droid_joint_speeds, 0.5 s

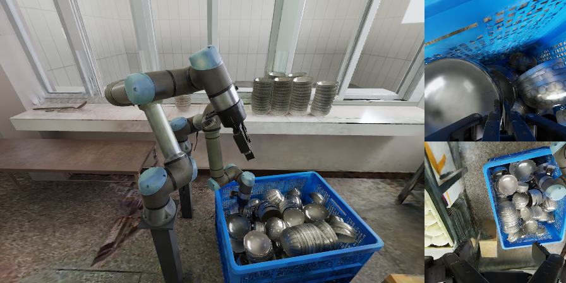R joints 44 -127 111 -95 -71 -40, 372 -343 288, 46 -1 -89, 3 100 0, 88. L joints 38 -32 110 -166 -94 -40, 417 -71 -382, -8 -1 -100, 19 98 -2, 7. Camera 269 -833 612, -3 86 -51, 100 3 0

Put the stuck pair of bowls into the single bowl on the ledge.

[0.00, 0.00, 0.00, 0.00, 0.00, 0.00, 0.00, 0.03, -0.09, 0.07, 0.02, 0.00, 0.03, 1.00]
